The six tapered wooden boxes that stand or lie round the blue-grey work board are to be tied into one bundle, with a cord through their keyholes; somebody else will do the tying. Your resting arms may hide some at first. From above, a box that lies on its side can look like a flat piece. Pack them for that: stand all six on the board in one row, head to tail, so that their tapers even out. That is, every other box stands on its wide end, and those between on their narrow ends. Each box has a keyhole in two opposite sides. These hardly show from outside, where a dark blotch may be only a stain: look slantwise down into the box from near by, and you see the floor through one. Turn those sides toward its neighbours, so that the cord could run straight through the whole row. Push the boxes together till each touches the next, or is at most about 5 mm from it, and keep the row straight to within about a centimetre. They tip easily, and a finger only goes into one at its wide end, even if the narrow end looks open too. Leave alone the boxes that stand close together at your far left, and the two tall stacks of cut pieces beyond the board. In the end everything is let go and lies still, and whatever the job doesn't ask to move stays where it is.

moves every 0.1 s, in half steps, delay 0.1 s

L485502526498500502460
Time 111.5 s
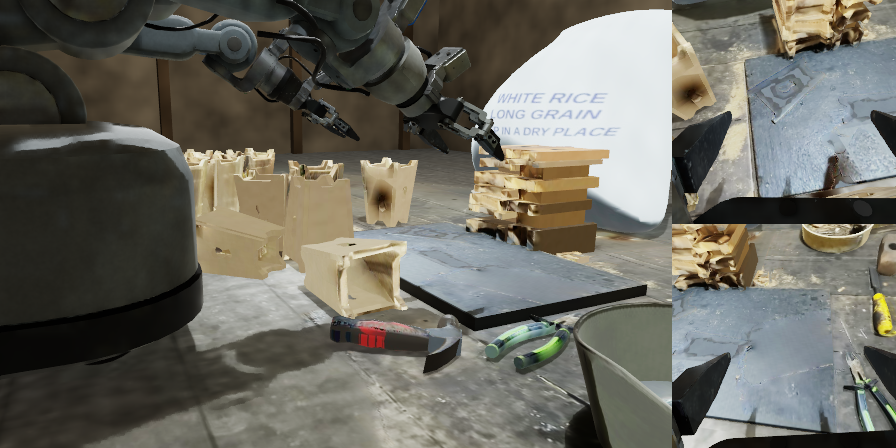C512 R553522451564562545558499418102e434461357 L509522540576560524529502404101e365465502

L469506550496500504460
L468506556500498504460
L466510554499498506469e479482547
L464512554497500506482e478478555
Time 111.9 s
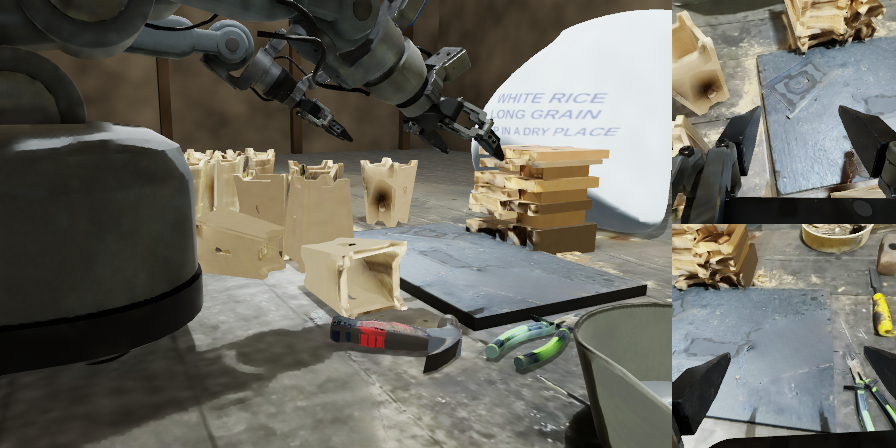C512 R553522451564562545558499418102e434461357 L505522548575562523529500404056e363463507

L458510571501500506491
L459512565497498506500
L458512569497498506500
L459510567499498506500e483474546
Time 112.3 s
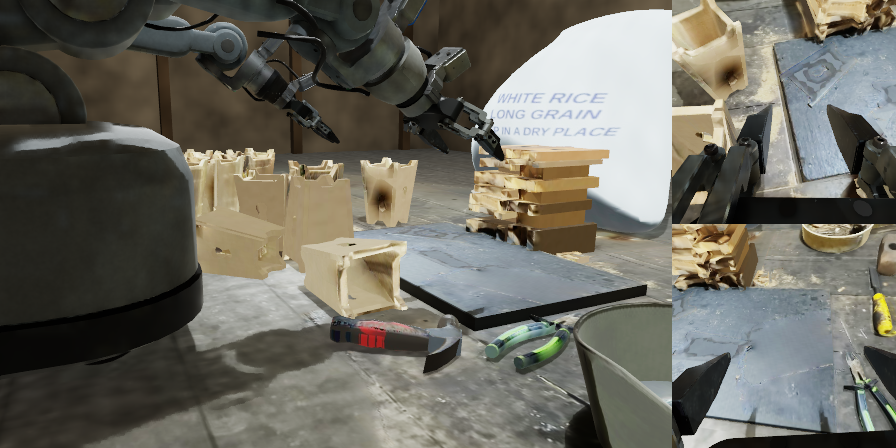C512 R553522451564562545558499418102e434461357 L498523558573564522529499404043e360459515

L456512570499498506500e482470550
L457512567497500508500
L461510561497498508500
L463508561497498506500
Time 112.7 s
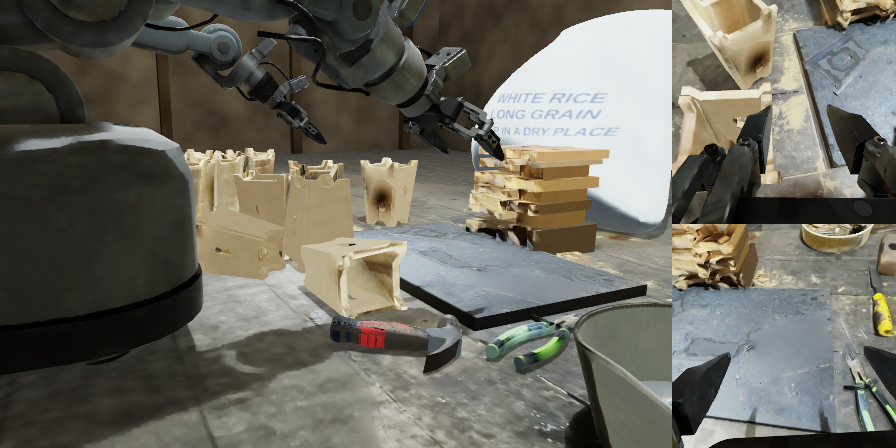C512 R553522451564562545558499418102e434461357 L490524572570568521530498404043e357454525

L461510561497498506500e490468550
L466510554499498508500e492466549
L468512552497500508500
L466512554495500509500
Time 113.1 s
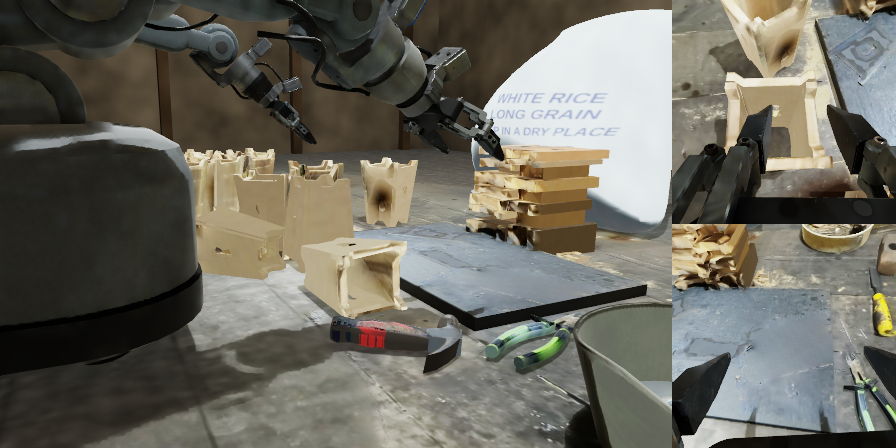C512 R553522451564562545558499418102e434461357 L484525582568571520531498405043e356449532

L461512567495498511500
L470510556495498509500e502466550
L482508536499498506500e499466542
L483512528499498506500
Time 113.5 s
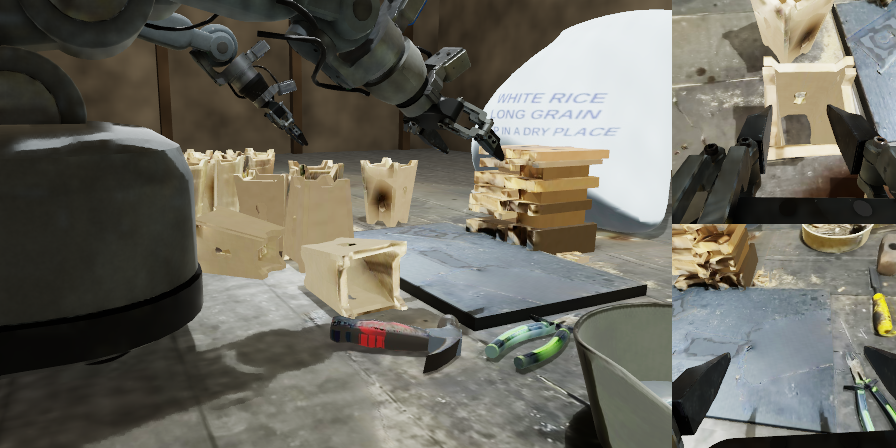C512 R553522451564562545558499418102e434461357 L479526592564575517531495405043e357444540

L482516520495500507500
L483512526497500506500e506474534
L491508523498498504500e506472536
L492512517499500506500
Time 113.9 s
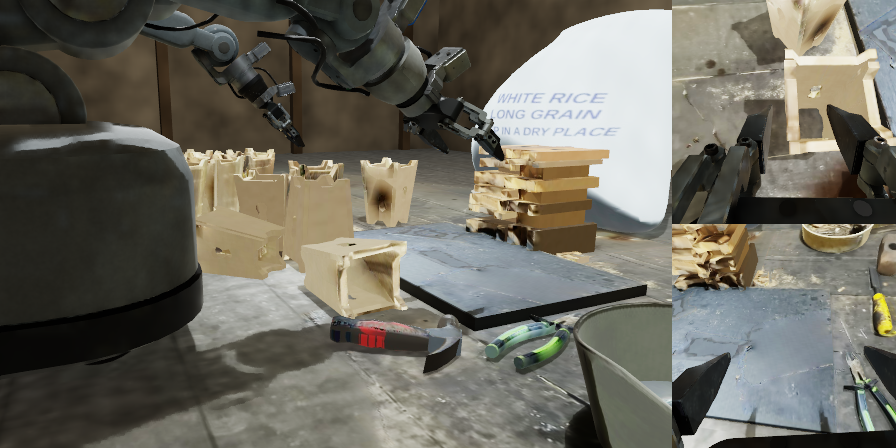C512 R553522451564562545558499418102e434461357 L476527598561578516532495405043e358440547

L491516511497500506500
L495510513
L499512508498500504500e509478529
L501514506496500504500e512472535
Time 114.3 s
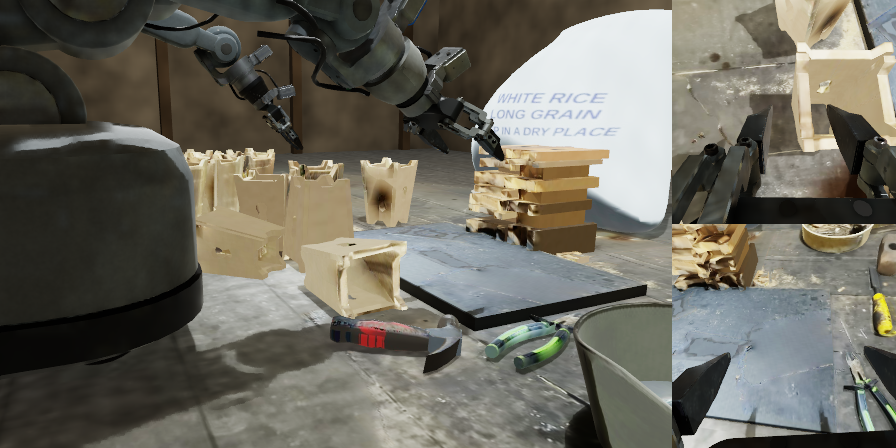C512 R553522451564562545558499418102e434461357 L475529600559580515532494405043e359437550

L503512506
L498510504
L500504502e503494508
hold
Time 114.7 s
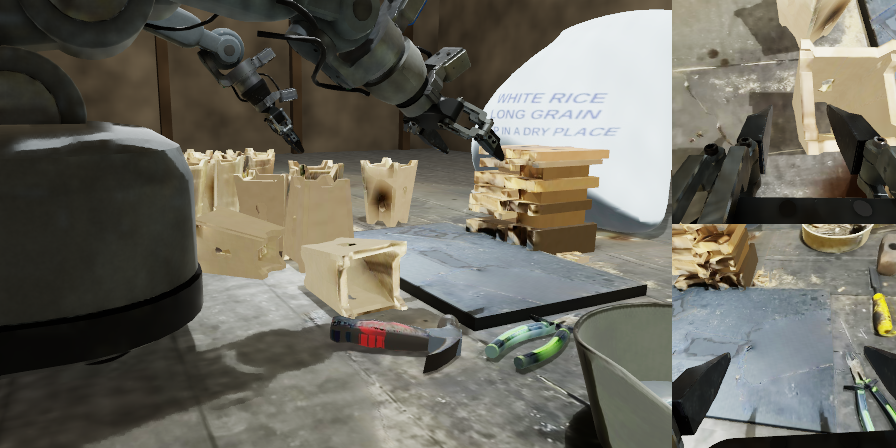C512 R553522451564562545558499418102e434461357 L476531601557581514532493406043e361434555

hold
L498504500
hold
hold
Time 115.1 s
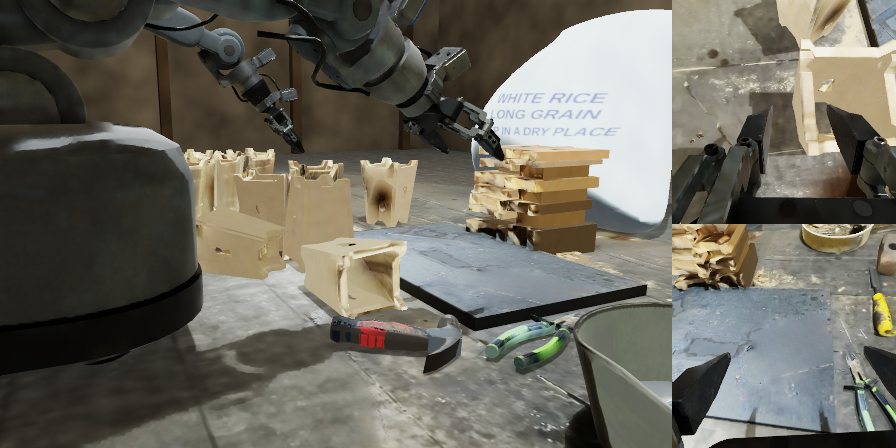C512 R553522451564562545558499418102e434461357 L476531601557581514532493406043e361433556

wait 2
R478504523498490500500
R459508543498478500500
R457508545498478500500
R459508543498478500500
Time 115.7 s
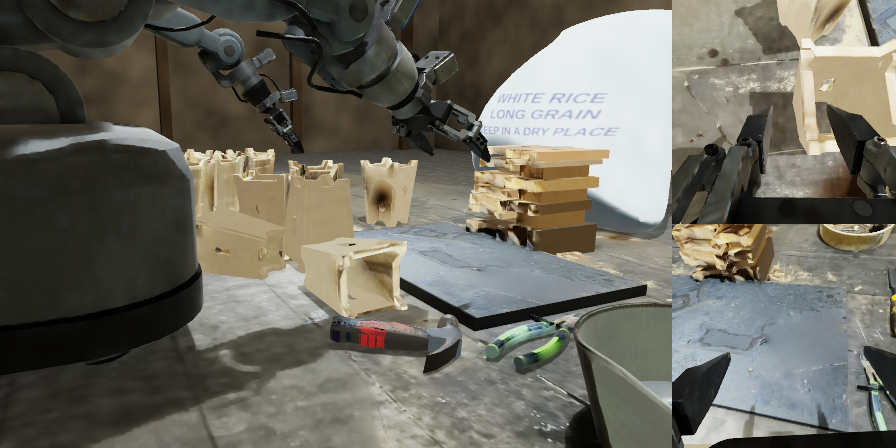C512 R549523456560563549565498424102e436460355 L475531601557581514532493406043e361434556

R452508552498476500500e534492478
R448510554498474500500
R468506534500484500500
R468506534498484500500
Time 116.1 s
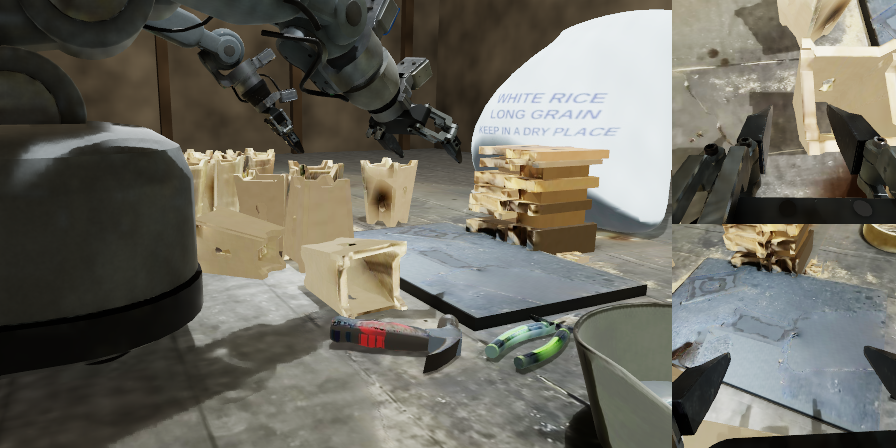C512 R539524465552563558576497435102e441459352 L475531601557581514532494406043e361433556

R459510545496476500500
R451510550498474500500
R453510548498474500500
R448512552498470500500e553500492
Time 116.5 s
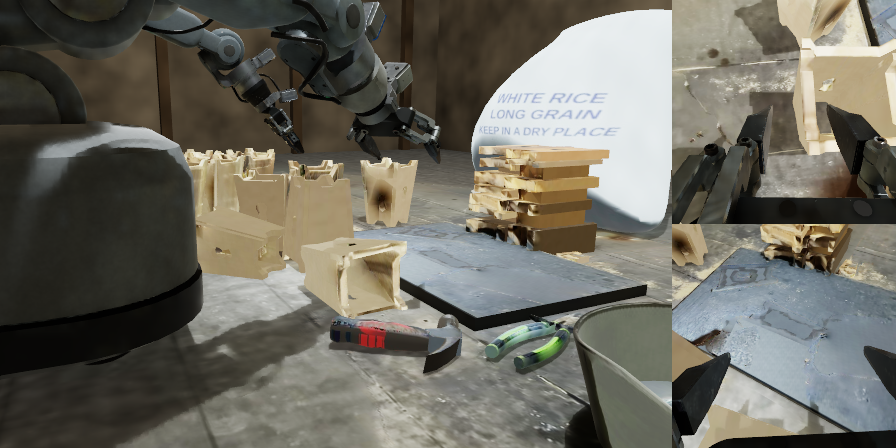C512 R531526474542564564585497447102e447459351 L475531601557581514532494406043e361433556

R462510541498476500500e552500494
R460510541496472500500
R451510548496466500500
R470506534498478498500
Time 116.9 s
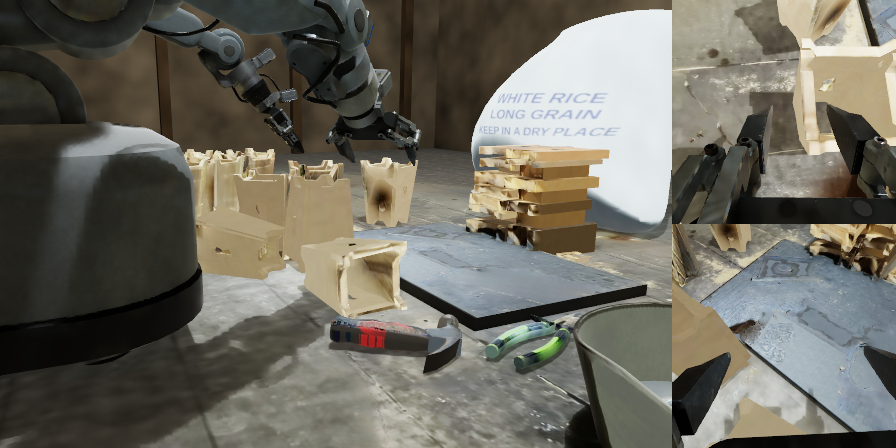C512 R523527482530566569593496463102e455459350 L475531601557581514532494406043e361433556

R471510529496476498500
R458512539496466500500
R459510545496462500500
R462512541496462500500
